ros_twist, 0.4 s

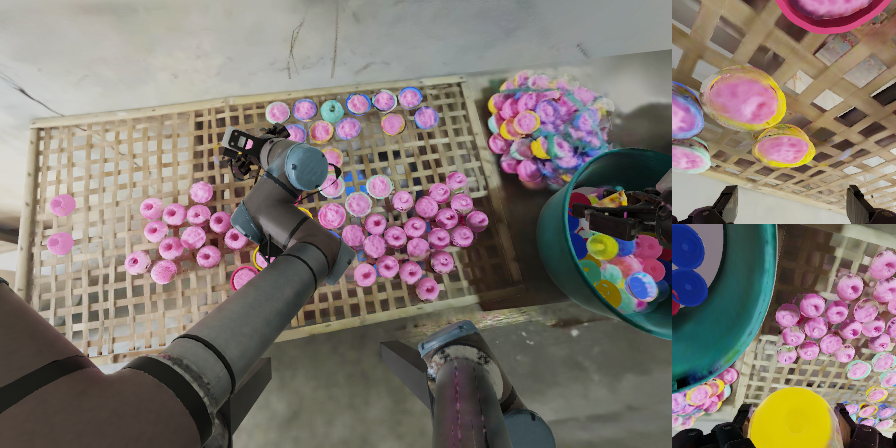R 381 -472 305, 51 24 -83, -28 95 11, 69. L 655 144 87, 56 46 -69, -64 77 -1, 86. Camera 262 -2 800, 24 -6 -97, -10 -99 4

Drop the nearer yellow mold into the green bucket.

right_twist: {linear: {x: -0.047, y: -0.270, z: -0.017}, angular: {x: -0.15, y: 0.06, z: -0.37}}
right_gripper: {position: 0.029}
left_twist: {linear: {x: -0.001, y: 0.000, z: 0.000}, angular: {x: 0.00, y: 0.00, z: 0.00}}
left_gripper: {position: 0.086}
